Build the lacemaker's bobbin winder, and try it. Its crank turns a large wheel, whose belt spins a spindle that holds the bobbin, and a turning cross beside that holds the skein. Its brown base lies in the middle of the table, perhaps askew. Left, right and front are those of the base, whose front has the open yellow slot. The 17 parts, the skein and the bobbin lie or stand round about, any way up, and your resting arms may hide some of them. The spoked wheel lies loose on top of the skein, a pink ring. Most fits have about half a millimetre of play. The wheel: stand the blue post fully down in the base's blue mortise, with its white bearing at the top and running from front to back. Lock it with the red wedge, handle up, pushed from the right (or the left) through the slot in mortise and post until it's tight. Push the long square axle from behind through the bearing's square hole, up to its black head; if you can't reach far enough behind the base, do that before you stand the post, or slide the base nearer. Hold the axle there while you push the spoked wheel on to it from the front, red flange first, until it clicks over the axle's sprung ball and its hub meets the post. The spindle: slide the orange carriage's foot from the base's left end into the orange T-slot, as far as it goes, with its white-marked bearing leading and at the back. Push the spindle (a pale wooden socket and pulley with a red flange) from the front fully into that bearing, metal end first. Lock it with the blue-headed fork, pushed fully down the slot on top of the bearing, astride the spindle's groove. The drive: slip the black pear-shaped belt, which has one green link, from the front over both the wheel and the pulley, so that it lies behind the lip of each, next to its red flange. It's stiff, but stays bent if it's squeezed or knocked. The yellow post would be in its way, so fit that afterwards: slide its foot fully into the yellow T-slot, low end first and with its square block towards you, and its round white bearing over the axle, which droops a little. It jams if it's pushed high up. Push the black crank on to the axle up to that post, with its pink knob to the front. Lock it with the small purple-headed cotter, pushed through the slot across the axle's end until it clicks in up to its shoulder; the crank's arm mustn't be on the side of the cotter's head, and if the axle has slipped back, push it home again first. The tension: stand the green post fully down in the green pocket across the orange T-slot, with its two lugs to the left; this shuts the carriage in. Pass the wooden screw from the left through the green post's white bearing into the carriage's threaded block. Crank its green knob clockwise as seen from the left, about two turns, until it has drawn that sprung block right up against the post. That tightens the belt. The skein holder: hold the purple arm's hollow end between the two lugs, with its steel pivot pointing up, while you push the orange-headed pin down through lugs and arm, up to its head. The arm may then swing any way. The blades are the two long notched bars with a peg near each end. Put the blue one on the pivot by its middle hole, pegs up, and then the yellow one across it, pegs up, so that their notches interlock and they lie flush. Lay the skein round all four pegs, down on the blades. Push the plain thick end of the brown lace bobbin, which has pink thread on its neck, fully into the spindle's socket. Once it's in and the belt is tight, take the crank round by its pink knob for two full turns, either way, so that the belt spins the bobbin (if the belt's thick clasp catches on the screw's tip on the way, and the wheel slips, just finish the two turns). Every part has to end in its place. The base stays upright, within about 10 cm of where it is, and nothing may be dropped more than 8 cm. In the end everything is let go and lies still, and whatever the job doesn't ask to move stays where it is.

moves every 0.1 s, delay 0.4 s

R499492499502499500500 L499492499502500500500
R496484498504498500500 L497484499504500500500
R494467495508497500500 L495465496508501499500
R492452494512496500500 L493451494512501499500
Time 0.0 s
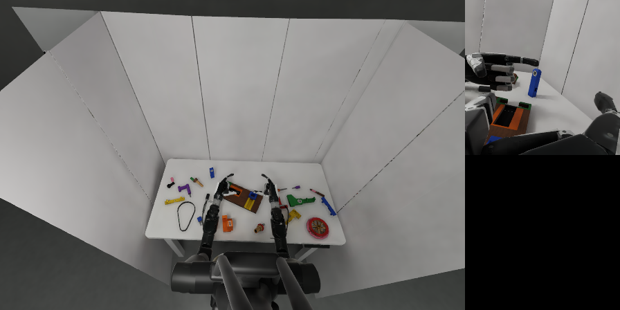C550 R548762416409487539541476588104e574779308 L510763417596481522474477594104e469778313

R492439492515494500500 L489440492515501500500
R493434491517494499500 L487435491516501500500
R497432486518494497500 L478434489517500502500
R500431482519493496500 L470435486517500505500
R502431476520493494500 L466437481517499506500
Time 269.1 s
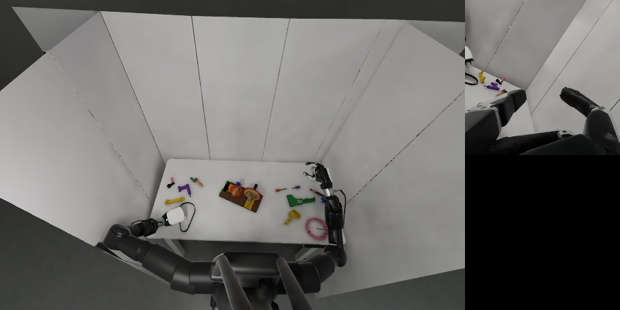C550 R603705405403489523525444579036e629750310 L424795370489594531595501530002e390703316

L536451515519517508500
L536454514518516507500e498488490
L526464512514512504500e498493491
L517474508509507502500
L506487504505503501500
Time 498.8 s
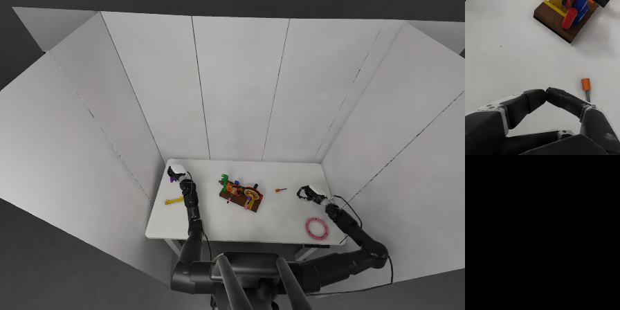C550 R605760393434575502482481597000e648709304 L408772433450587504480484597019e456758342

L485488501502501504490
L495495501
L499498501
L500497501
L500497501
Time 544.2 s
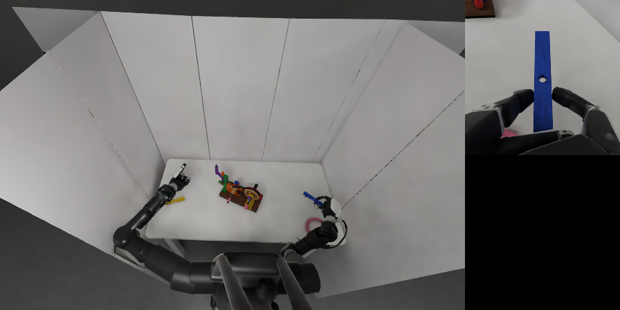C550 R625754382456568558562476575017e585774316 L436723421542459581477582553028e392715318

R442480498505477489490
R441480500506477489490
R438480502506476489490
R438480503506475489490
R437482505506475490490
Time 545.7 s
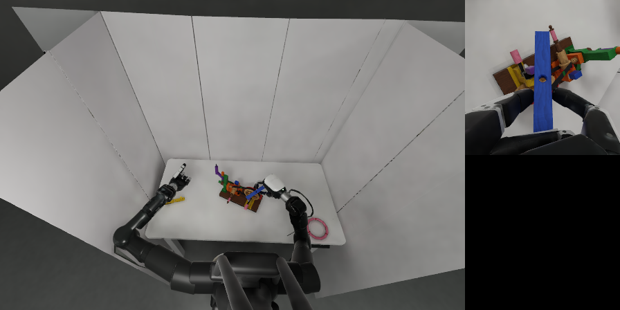C550 R539733388452586515440455566017e598761330 L436723421542459581477582553029e392715318

R495498503e503493505
R498498501e505495502
hold
hold
R500498501
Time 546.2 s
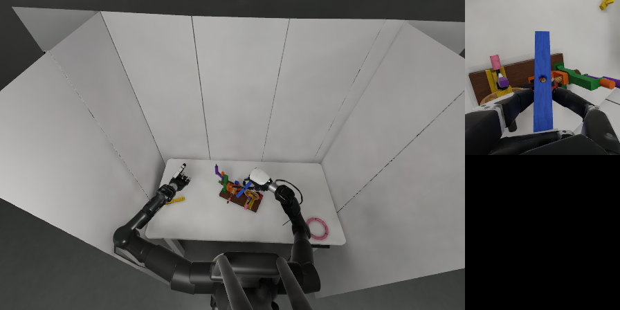C550 R525733393457590510425458552017e596753340 L436723421542459581477582553029e392715318

hold
hold
hold
hold
L500496501502500503500
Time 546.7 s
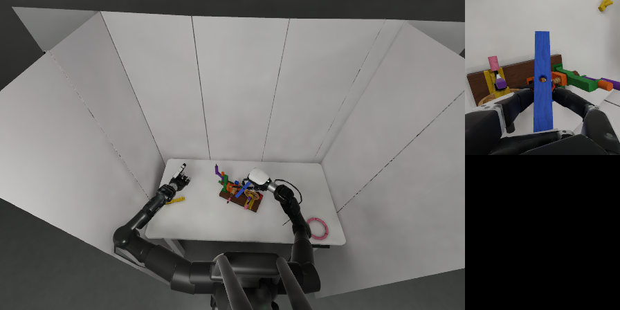C550 R524732393457590510425458551017e597752340 L436723421542459581477582553029e392715318

L501493502505500506500
L501485504511499514500
L501478506516499521500
L506472505519500524500e504507506
L508470503521500526500e505511506
L512472500521500526500
L513476498519499525500
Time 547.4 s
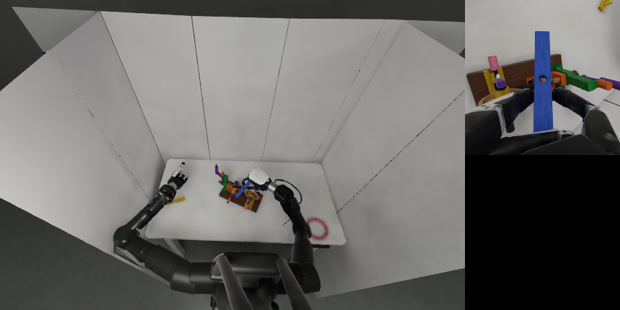C550 R524732393457590510425458552017e597752340 L435719423547457577464570561029e392715319

L517475494520499525500
L520471491522499526500e506514506
L523471488522498525500e507518506
L524477487521498523500
L528483484521498524500
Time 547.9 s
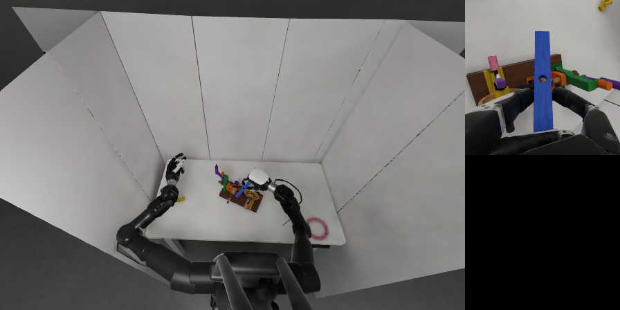C550 R524732393457590510425458552017e597752340 L438703423567457560441517579029e394717321

L530483481522498524500
L532484478522498524500e507515504
L534485476523498524500e507516504
L534491474523498522500
L535497474523497522500
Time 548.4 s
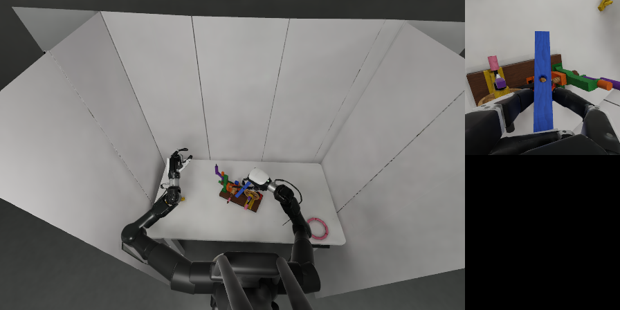C550 R524732393457590510425458552017e597752340 L450688415583469547444455569029e396721323

L536500472523497522500
L537502471523497523500
L537507471524497523500e507513504
L537509471525497522500e508514504
L534515474524497520500
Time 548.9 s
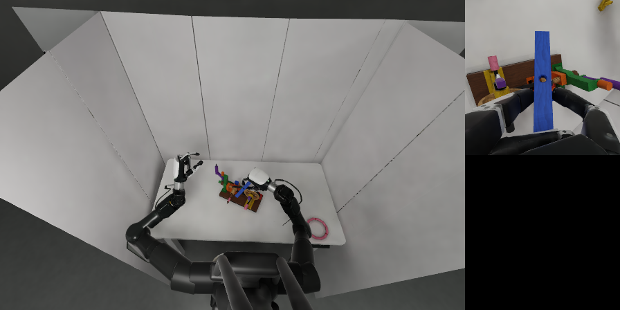C550 R524732393457590510425458552017e597752340 L467681400590488542472410534029e399726325

L534520475524497521500
L532524477525496521500
L532526478525496521500
L530528481525496521500
L528529482526496521500
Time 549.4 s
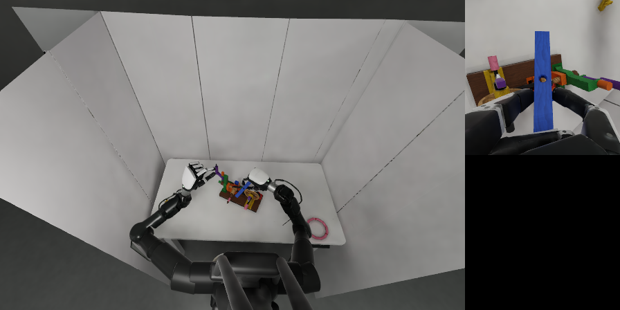C550 R524732393457590510425458552017e597752340 L485686384589505546512402487029e401729327

L525531486526496520500e506507504
L523532489526495520500e506508504
L520534495526494520500
L517536498526494520500
L514536503525494520500
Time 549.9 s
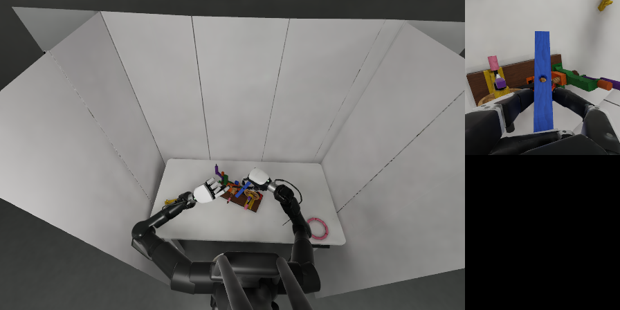C550 R524732393457590510425458552017e597752340 L500703373580513558549432446029e403729328

L513534505526495519500
L510532509527494519500
L508531512526494519500
L507525515523494517500
L507520517521495515500
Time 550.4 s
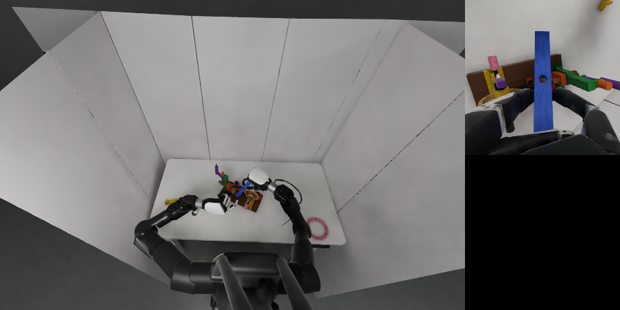C550 R524732393457590510425458552017e597752340 L508723372569507572572487432029e405731330

L511510519514497510500
L514504519507499505500
L513498516504500502500
L510497511
L506498505
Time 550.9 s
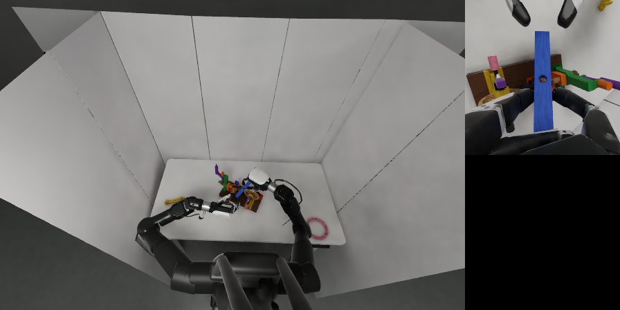C550 R524732393457590510425458552017e597752340 L512737379561493579575537445029e407730334

L503499501
hold
hold
hold
L503500502
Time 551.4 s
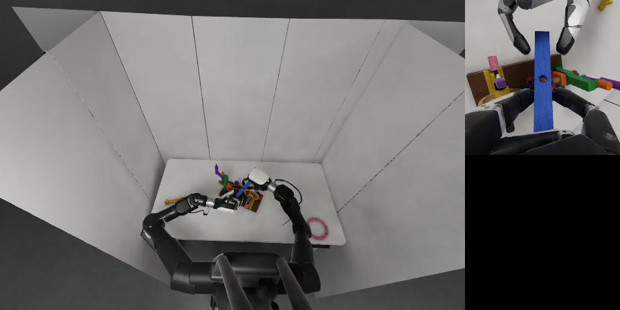C550 R524732393457590510425458552017e597752340 L515737384560491579574542448029e412730338

L504499505
L505499506
L505499506
L506499506
L505500505
L504499504
L504500504
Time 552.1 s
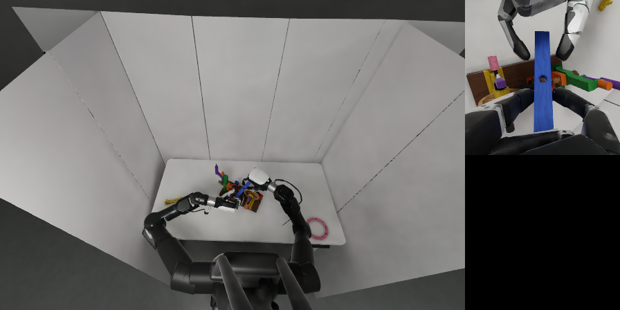C550 R524732393457590510425458552017e597752340 L517737386561491579574542448029e413730339

L503499503
L502500500
hold
hold
L500500500500500499495
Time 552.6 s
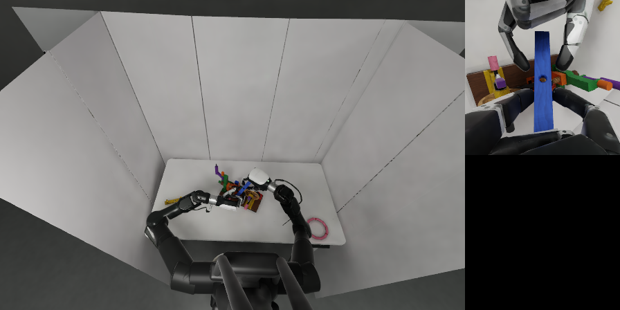C550 R524732393457590510425458552017e597752340 L519737388561491579574542448029e415730341

L501500501500500500495
L501500502500500500490
L502499502500500500491
L501499501500500500480
L501499500500500500483
L500499500500500499487
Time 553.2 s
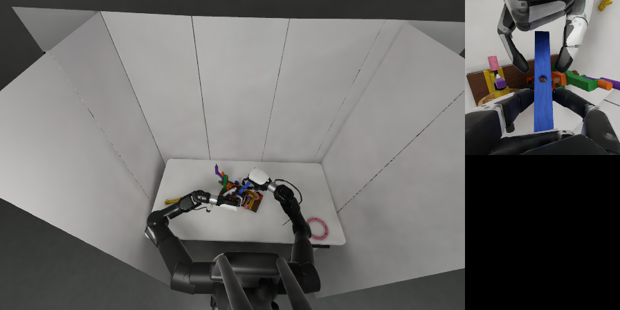C550 R524732393457590510425458552017e597752340 L519737388561491579574542448026e415730342

L500499500500500499487
L500500500500500500487
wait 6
R500500500500500500519
R500500500500500500519
R500500500500500500513
R500500500500500500505
hold
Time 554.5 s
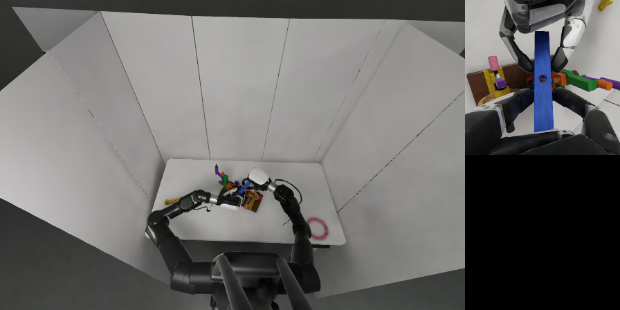C550 R524732393457590510425458552017e597752340 L519737389560491579574542448017e416730342

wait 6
R503497499
R506493499
R511485500
R515478500e520478508
R523476502502502499500e528474505
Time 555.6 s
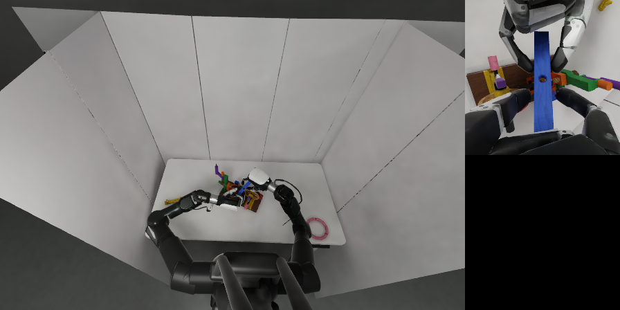C550 R524732393457590510425458551026e598751340 L519737389561491579574542448017e416730342

R531477504503505497500
R547489505502510497500
R560500506501514497500
R572514507500518497500e550499461
R577522507500519497500e550503452
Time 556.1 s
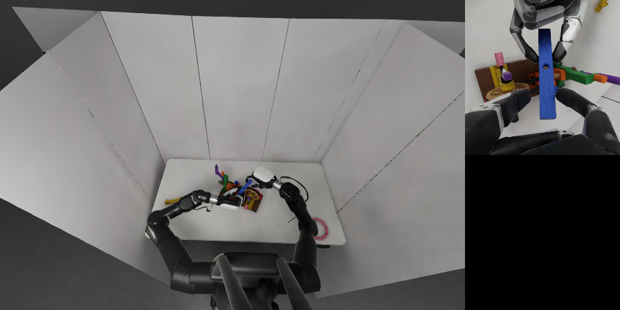C550 R531724393456589510426458552026e605745341 L519737389561491579574542448017e416730342

R580529506500519497500
R579534506499519497500
R577539505498519497500
R575542504498519497500
R569543502498517497500
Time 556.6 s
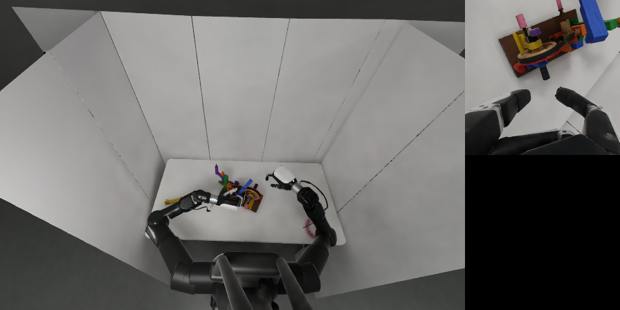C550 R560725395463590523439458567026e622743328 L519737389561491579574542448017e416730342

R563543500498515497500e515505457
R545534499498511499500e510502469
R530527498497507499500
R514515498498503499500
R505506498
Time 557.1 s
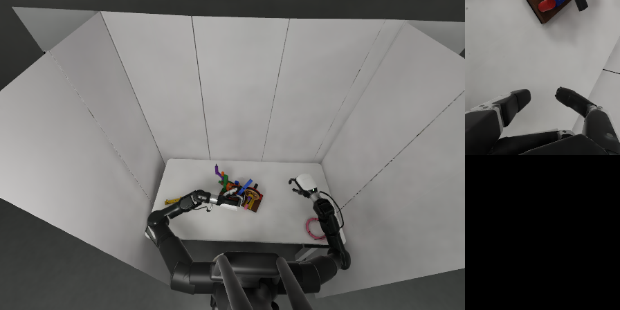C550 R594740398475591534460458582026e632748306 L519737389561491579574542448017e416730342

R501502499
hold
hold
hold
L500495503497499496490
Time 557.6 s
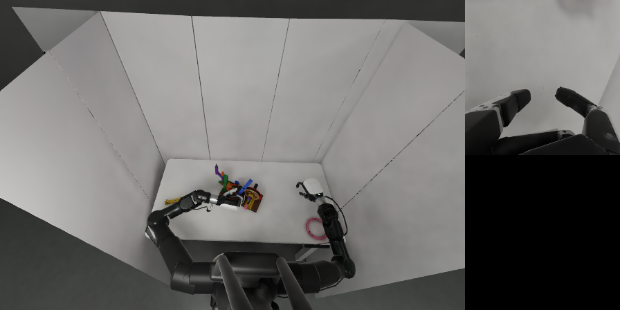C550 R604748397479592534467460586026e634749299 L519737389561491579574542448017e416730342

L499491506495498493490
L498481513489495486490
L497474518483493480490
L493470525480491477490
L491471527479490475490
L487474529478490474490
L484478529477492474490
L481483530476492475490
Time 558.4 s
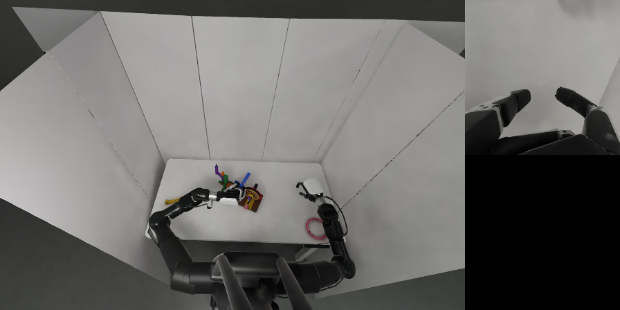C550 R604749397479592534467461586026e634749298 L518728394553496584584514448017e417733342

L479486530476492475490
L477491529477494474490
L476495529476494474490
L476501528475495475490
L476503526476496475490
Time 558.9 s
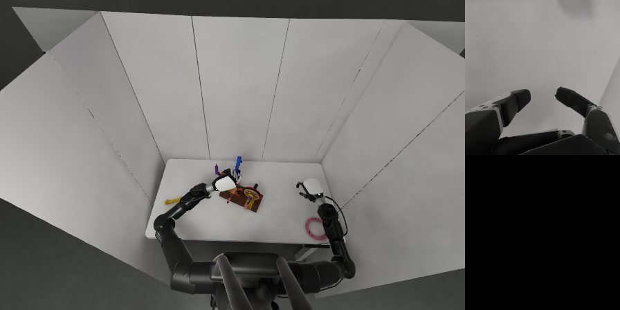C550 R604749397479592534467461586026e634749298 L511715409542513590584457467017e421740341

L476507524476497474490
L476510523476497474490
L478514520476499474490
L479516519476500473490
L481518517477500473490
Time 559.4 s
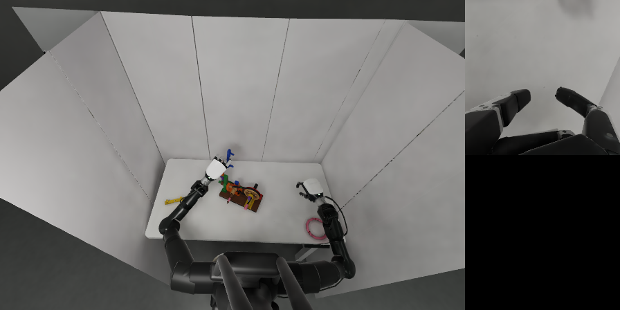C550 R604749397479592534467461586026e634749298 L499712424545534582557418503017e426746340

L483519514477501473490
L486520511477503472490
L487520510478503472490e518516496
L489519507480504471490e519516496
L492519505480505470490
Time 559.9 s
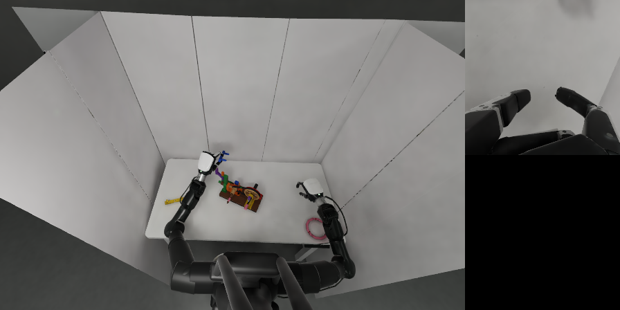C550 R604749397479592534467461586026e634749298 L489718434564542564517411542017e432752339

L493518503481506470490
L494515502482506469490
L494512501484507469490
L494511499485508468490
L492508498486508468490
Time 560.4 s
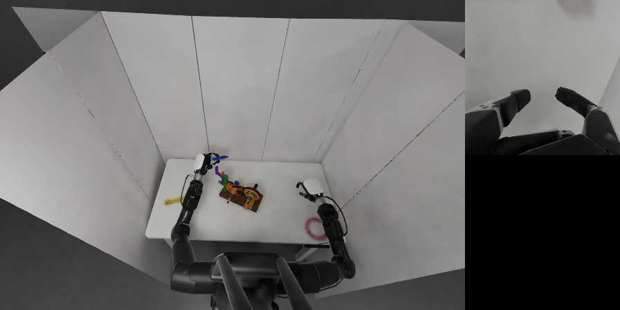C550 R604749397479592534467461586026e634749298 L484727438587525543483435574017e439758337

L492507498487507468490
L490505497489507468490
L490504497491507469490
L491509498494505477490
L494513498496503484490
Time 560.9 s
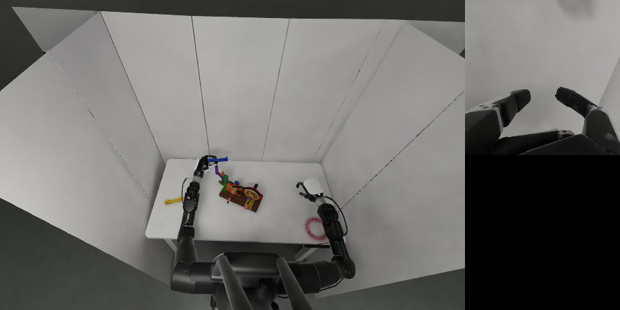C550 R604749397479592534467461586026e634749298 L480730438595484527469474591017e445762335

L497513499497501491490e497504495
L499510499499500496490e493502496
L500508499
L497504500
L497501500
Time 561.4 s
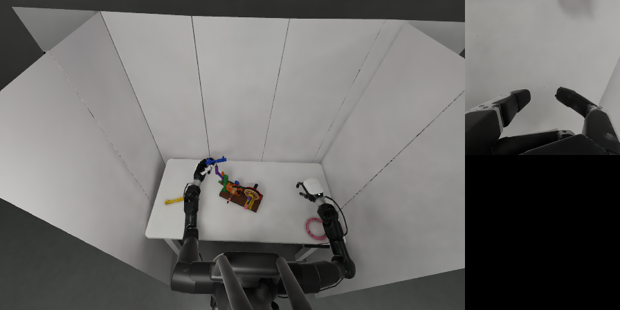C550 R604749397479592534467461586026e634749298 L476733437584451523473498596017e451765333

L498500500
L498500500
L498500500
hold
hold
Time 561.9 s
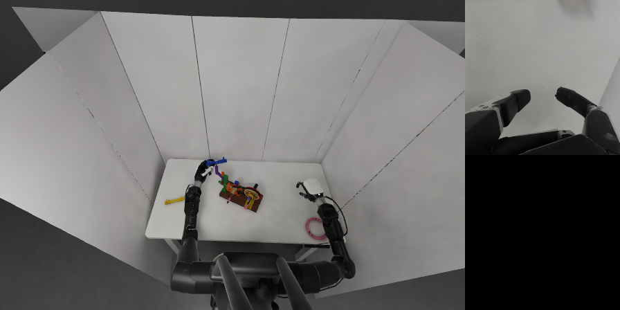C550 R604749397479592534467461586026e634749298 L476735436583449523473499596017e450766332

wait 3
L500501500
L499502500500500501490
L499503499
L499504499
L500503500
L502502500501501501490e493498500
L503502501e492497501
L502504502
L500506501
